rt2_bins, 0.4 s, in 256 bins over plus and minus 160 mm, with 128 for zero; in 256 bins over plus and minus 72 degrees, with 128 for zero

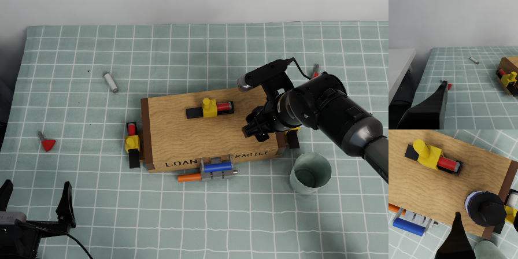R 320 -122 124, 29 16 -94, 49 -87 0, 67. L 173 295 165, 96 -3 -27, -4 -100 -3, 98. Camera 3 0 849, 38 3 -93, 0 -100 -3

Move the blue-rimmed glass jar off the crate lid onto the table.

0 133 130 110 127 128 128 83 128 128 128 128 128 128 0
